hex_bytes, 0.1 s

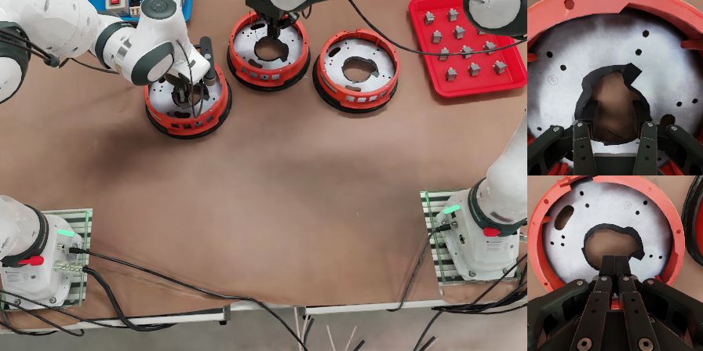R 23 979 759, 0 100 -1, 87 0 -50, 0. L -214 1072 613, -1 100 0, 15 0 -99, 45. Camera 1085, 0 94 34, 100 0 0

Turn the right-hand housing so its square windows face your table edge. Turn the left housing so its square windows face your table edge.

806801800800800800FFF800800800800800800755
